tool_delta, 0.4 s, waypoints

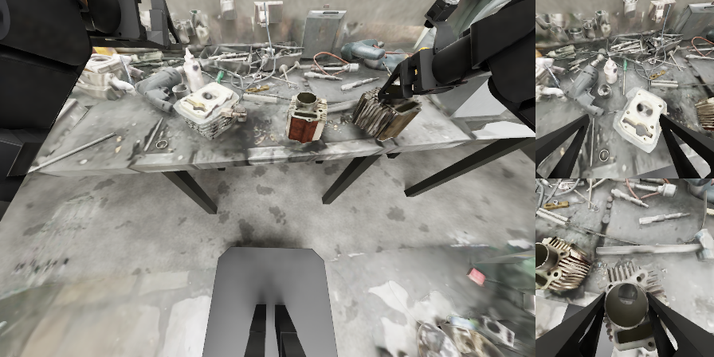R 295 201 348, -16 82 55, 97 2 25, 56. L -226 123 382, 9 65 75, 99 -1 -11, 99. Base. Camera 333, 0 87 50, 100 -1 0

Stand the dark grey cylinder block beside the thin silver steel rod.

R520506479498509500459 L500500500500500500500 B500500500
